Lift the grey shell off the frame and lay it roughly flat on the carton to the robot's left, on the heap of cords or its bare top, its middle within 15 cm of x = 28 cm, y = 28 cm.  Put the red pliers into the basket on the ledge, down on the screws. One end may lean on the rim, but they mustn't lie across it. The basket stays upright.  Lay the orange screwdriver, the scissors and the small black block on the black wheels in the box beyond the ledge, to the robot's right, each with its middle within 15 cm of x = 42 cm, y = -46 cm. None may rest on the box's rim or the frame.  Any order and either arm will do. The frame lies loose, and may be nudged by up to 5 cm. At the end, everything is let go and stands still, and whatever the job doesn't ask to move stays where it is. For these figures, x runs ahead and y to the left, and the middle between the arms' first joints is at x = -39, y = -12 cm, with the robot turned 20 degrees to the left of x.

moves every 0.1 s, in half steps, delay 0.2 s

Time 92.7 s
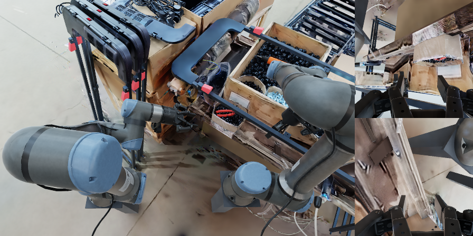C561 R606727352466593482425462446046 L522712363587548508487506599053

R500564500509490496500
R506560501509502494500
R510558502510508492500
R516548499506520489500
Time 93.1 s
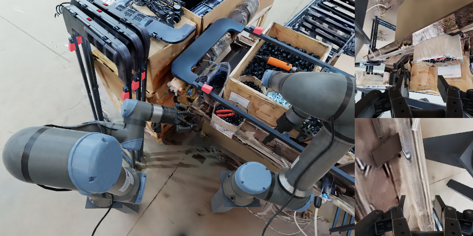C561 R606739351469594483430465437046 L522712363587548508487506599053

R519540496504526489500
R520526494502530490500
R520518494502530490500
R520510494500534490500
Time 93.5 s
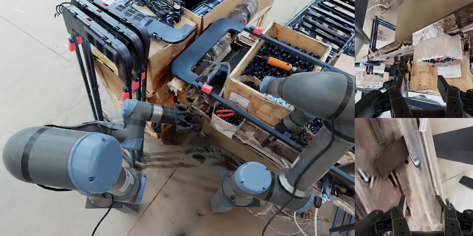C561 R609747351473596490421472445046 L522712363587548508487506599053

R522508494500538488500
R523504494498542487500
R523502494498544487500
R524498492498544487500
